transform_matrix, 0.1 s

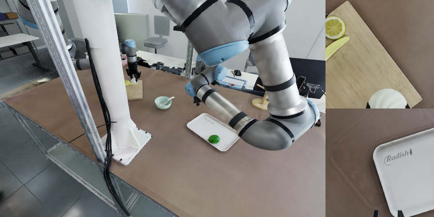R 399 -311 165, 1 -1 -100, -59 -81 0, 29. L 471 276 141, 0 0 -100, -1 -100 0, 49. Camera -455 -554 788, 68 40 -62, 51 -86 0
right matrix: 0.810 -0.587 0.007 0.399 -0.587 -0.810 -0.008 -0.311 0.010 0.003 -1.000 0.165; gripper: 0.029
left matrix: 1.000 -0.010 -0.003 0.471 -0.010 -1.000 0.004 0.276 -0.003 -0.004 -1.000 0.141; gripper: 0.049

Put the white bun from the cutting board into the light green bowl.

right matrix: 0.810 -0.586 -0.006 0.398 -0.586 -0.810 0.001 -0.320 -0.005 0.003 -1.000 0.166; gripper: 0.030
left matrix: 1.000 -0.012 -0.004 0.469 -0.011 -1.000 0.004 0.273 -0.004 -0.004 -1.000 0.141; gripper: 0.009
